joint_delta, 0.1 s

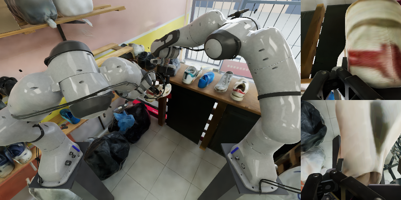R joints 44 41 -11 -87 30 111 -121, 483 -33 102, -38 16 -91, -62 -77 12, 89. L joints -108 53 59 -118 -107 152 68, 462 -1 83, 40 -39 -83, 70 71 0, 73. Camera -331 -22 720, 74 5 -67, 3 -100 -4

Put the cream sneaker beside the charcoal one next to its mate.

R492519512507519518483500 L500500500500500500500473
